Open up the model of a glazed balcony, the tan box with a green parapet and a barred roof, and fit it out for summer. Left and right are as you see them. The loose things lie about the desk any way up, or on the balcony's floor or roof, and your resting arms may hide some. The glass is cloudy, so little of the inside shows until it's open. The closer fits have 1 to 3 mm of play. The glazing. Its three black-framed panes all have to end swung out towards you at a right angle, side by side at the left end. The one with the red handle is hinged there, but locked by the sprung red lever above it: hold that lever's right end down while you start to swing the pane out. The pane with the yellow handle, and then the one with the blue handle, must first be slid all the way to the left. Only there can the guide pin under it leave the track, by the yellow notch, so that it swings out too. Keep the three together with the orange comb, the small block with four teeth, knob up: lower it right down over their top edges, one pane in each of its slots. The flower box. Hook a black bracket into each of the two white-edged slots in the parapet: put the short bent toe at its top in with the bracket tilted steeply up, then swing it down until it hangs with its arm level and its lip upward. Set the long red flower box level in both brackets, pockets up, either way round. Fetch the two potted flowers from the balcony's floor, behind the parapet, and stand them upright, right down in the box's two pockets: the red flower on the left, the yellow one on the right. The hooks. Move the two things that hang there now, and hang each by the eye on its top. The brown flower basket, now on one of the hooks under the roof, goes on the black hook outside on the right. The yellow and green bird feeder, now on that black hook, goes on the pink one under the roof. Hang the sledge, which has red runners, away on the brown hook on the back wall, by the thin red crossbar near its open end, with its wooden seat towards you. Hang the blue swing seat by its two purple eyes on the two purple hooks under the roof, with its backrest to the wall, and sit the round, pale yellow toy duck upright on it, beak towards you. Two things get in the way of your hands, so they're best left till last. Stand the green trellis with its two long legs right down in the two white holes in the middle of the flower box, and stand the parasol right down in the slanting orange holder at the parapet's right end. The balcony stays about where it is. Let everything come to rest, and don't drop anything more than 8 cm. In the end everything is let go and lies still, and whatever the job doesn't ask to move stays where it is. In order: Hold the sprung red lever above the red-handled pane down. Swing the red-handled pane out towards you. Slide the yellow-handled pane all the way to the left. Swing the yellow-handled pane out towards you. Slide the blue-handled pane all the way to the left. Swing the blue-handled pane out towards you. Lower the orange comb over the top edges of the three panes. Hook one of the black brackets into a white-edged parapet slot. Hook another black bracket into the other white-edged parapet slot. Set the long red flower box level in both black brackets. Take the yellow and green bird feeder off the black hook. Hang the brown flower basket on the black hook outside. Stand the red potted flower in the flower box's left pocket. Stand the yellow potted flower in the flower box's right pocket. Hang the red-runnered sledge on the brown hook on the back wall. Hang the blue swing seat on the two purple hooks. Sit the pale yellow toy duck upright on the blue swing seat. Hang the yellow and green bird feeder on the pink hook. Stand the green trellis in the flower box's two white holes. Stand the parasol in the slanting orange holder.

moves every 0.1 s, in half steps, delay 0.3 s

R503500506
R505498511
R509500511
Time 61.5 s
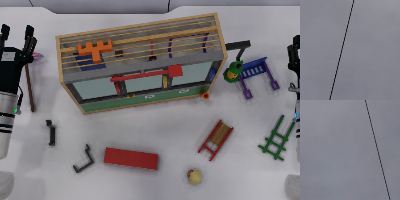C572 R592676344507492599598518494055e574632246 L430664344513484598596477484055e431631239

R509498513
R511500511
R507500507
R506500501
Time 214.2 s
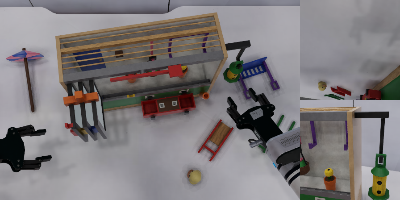C572 R554687314461537584591501541048e600607258 L446683282583550523468510594054e400596250

R511498509
R508500505
hold
hold
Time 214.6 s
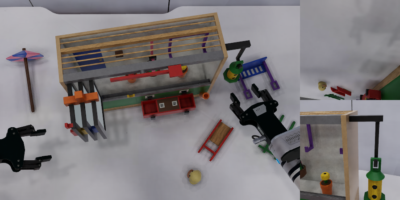C572 R556687316461535585591501542048e601608257 L446683282583550523468510594054e400596250

hold
R499500506
R497498512502498500500
R489490529
R479488540500496498500
R478490538
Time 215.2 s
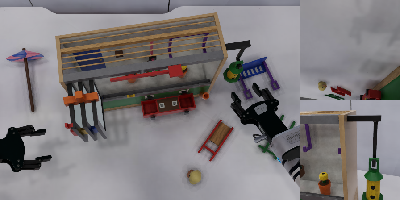C572 R556687317461534585591500542048e601607258 L446683282583550523468510594054e400596250

R484496530
R489504525
R486508521
R488508517
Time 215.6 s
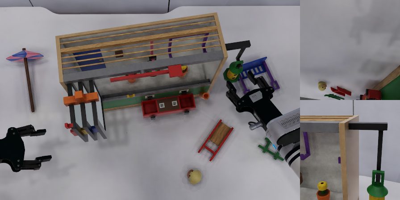C572 R553685324459534585590500543048e599605261 L446683282583550523468510594054e400596250

R488508513
R493504507
R494502501
R496500500500500502464
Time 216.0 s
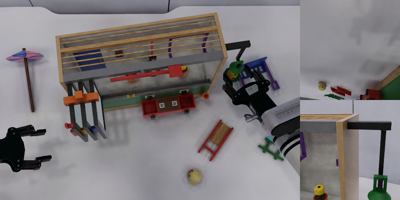C572 R551686328459534585590499543048e597606262 L446683282583550523468510594054e400596250

R496500500500500502464
R496500500500500500475
R498500500500500500490
R498500500500500500490
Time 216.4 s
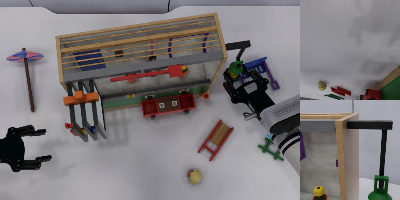C572 R551686328459534585590500543030e596606262 L446683282583550523468510594054e400596250

R498500500500500500490
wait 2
R500498500
R500496500
R502494502
R504490502
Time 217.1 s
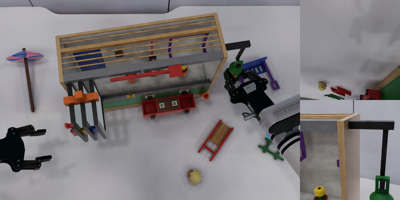C572 R550686328459534585590500543023e596606262 L446683282583550523468510594054e400596250

R504488502
R504486504
R504490504
R504494504
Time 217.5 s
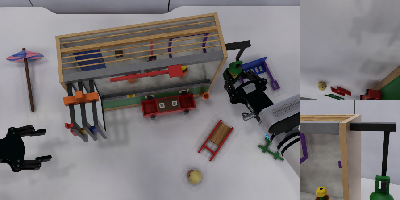C572 R550686328459535584590500544023e596605263 L446683282583550523468510594054e400596250

R504496496
R505496491
R508498485
R508500483
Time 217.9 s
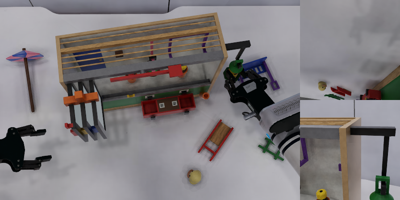C572 R550685328459535584590500544023e597604263 L446683282583550523468510594054e400596250

R508500485
R508500487
R507498491
R507498491
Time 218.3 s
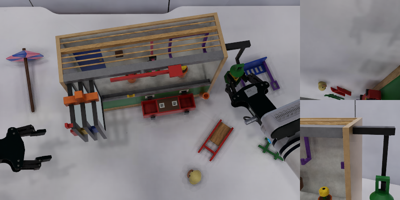C572 R550684325459534585590500544023e598605262 L446683282583550523468510594054e400596250

R507498489
R507500491
R505500494
R504498498
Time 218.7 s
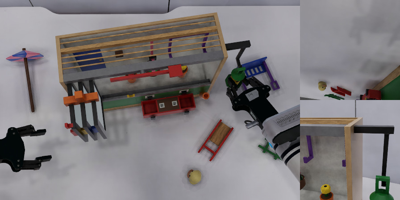C572 R551684323459534585590500544023e598605261 L446683282583550523468510594054e400596250

hold
R504498500
R504498500
hold
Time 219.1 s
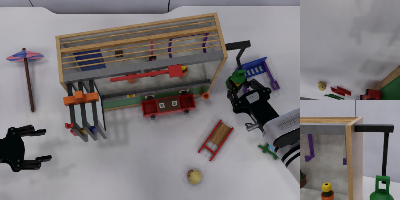C572 R551684322459534585590500543023e599605261 L446683282583550523468510594054e400596250

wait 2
R490504479498498500490
R481508458496494500490
R461516449494486499490
R447518452494482497490
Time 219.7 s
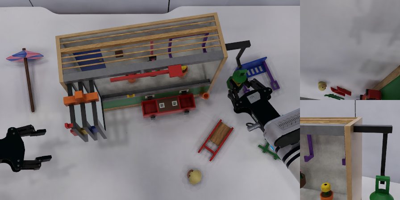C572 R551684322459534585590499544023e599605261 L446683282583550523468510594054e400596250

R437520453494478497490
R432518456496478500490
R432518458496478498490
R432518458496476498490
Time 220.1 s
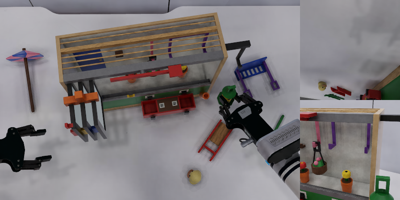C572 R544687312452538579585499552023e598606261 L446683282583550523468510594054e400596250

R453512473496484500490
R453512473498484502490
R444514465498480500490
R430518456496476500490
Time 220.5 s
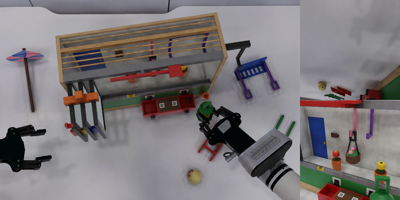C572 R532690304442541570577499564023e595608262 L446683282583550523468510594054e400596250

R449510472498484500490e490508501
R451510470500484502490e490512499
R448514462500480502490
R435518454498476502490
